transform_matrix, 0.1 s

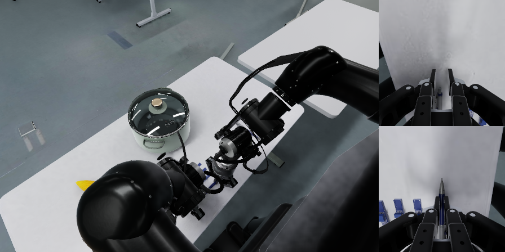R 283 -15 16, -1 8 -100, -100 -1 1, 9. L 284 129 23, 0 0 -100, 100 2 0, 21. Camera 166 219 725, 43 -36 -83, -64 -77 0
right matrix: 0.013 -1.000 -0.015 0.283 -0.997 -0.014 0.080 -0.015 -0.080 0.014 -0.997 0.016; gripper: 0.009
left matrix: -0.020 1.000 0.003 0.284 1.000 0.020 0.005 0.129 0.005 0.003 -1.000 0.023; gripper: 0.021

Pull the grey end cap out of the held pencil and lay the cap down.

right matrix: 0.017 -1.000 -0.004 0.286 -0.997 -0.017 0.080 -0.015 -0.080 0.003 -0.997 0.016; gripper: 0.000
left matrix: -0.019 1.000 0.004 0.284 1.000 0.019 0.004 0.128 0.004 0.004 -1.000 0.023; gripper: 0.022
